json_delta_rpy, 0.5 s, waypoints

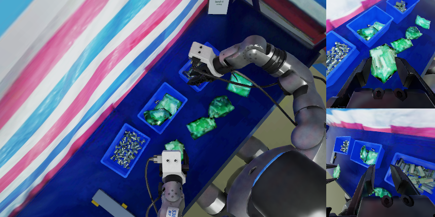R 318 -115 107, 36 57 -74, 39 -81 -43, 33. L 198 84 90, 43 -55 -71, -71 -70 11, 50. Camera 236 95 890, 10 -10 -99, -72 -70 0

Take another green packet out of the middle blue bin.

{"right": {"position": {"x": -0.1, "y": -0.3, "z": -0.1}, "rotation": {"roll": -0.1, "pitch": -0.1, "yaw": 0.0}}, "left": {"position": {"x": -11.6, "y": 7.4, "z": -60.1}, "rotation": {"roll": 7.6, "pitch": 0.8, "yaw": -2.4}, "grip": 0.10}}
